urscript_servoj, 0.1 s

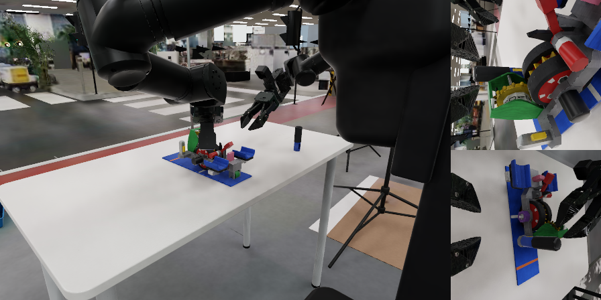R joints -75 -59 104 -78 -52 -11 50, 465 -189 101, 5 78 -62, 100 -9 -3, 37. L joints -69 48 -98 -114 -106 -8 -27, 494 -23 154, 64 -61 -47, 69 72 0, 36. Camera -232 644 403, 65 -68 -34, -72 -70 0
servoj([-1.3054, -1.0278, 1.8103, -1.3604, -0.8993, -0.1878, 0.8757]) # right
rq_move(155) # right
servoj([-1.2096, 0.8392, -1.7030, -1.9924, -1.8436, -0.1463, -0.4718]) # left
rq_move(158) # left

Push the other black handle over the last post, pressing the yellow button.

servoj([-1.3426, -1.1270, 1.8185, -1.4674, -0.8722, -0.1306, 0.8539]) # right
rq_move(154) # right
rq_move(155) # left
